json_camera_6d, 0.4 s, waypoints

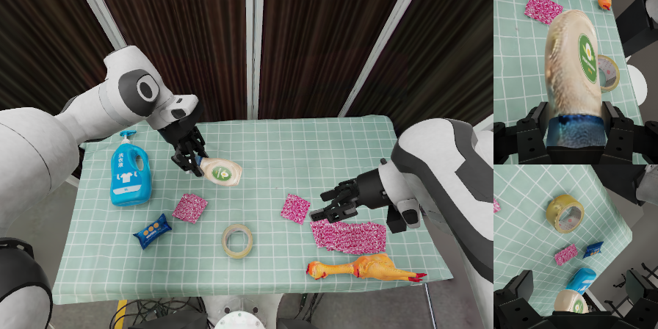R 167 97 611, -71 36 61, -49 37 -79, 85. L -125 1 732, 44 72 54, -17 65 -74, 49. Camera 890, -2 -43 -90
{"right": {"position": [0.167, 0.097, 0.611], "rotation": [0.510, 0.856, 0.080, -0.490, 0.366, -0.792], "gripper": 0.085}, "left": {"position": [-0.125, 0.001, 0.732], "rotation": [0.883, -0.229, -0.409, -0.171, 0.655, -0.736], "gripper": 0.049}}

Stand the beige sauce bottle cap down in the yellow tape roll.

{"right": {"position": [0.098, 0.060, 0.607], "rotation": [0.297, 0.954, 0.037, -0.469, 0.179, -0.865], "gripper": 0.085}, "left": {"position": [-0.122, 0.017, 0.704], "rotation": [0.732, -0.395, -0.556, -0.226, 0.628, -0.745], "gripper": 0.009}}
